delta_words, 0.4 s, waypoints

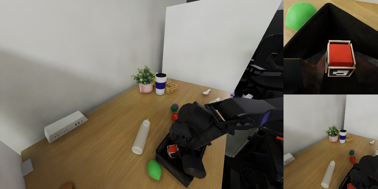R 107 391 205, -52 85 7, 14 0 99, 30. Camera 652, -2 53 85, 100 4 0

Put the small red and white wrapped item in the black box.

R left 6 down 16 away 2 tipaway 0 close 5
